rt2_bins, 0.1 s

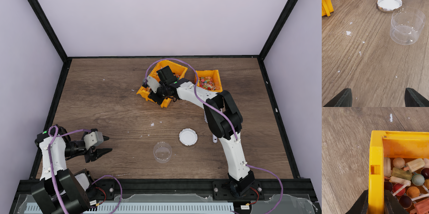R 436 61 61, 30 59 -75, 90 -44 1, 10. L 151 223 134, 31 -81 -50, -93 -36 0, 46. Camera -169 5 945, 52 0 -85, 0 -100 -1

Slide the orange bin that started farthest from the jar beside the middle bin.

0 124 126 136 129 126 128 255 133 124 129 129 129 130 123
